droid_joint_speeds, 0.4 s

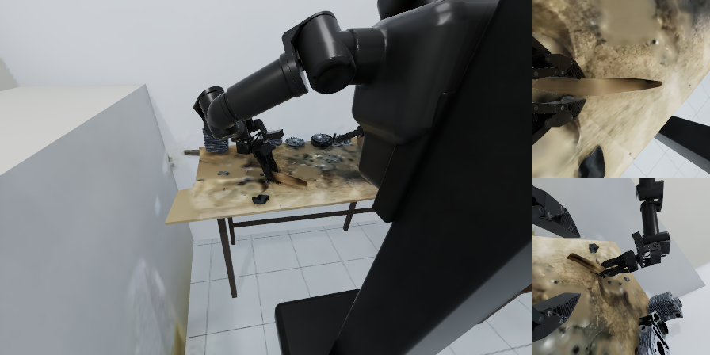R joints -17 -48 29 -109 -52 40 51, 359 -41 185, -3 94 -33, 84 -16 -53, 84. L joints -40 57 -59 -80 -6 -26 -77, 340 263 31, -28 -34 -90, -77 64 0, 30. Camera -447 413 555, 82 -12 -55, -15 -99 0

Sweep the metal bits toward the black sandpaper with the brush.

[0.00, 0.00, 0.00, 0.00, 0.00, 0.00, 0.00, 0.17, 0.09, 0.16, 0.01, -0.09, 0.04, -0.04, 0.07, 0.81]
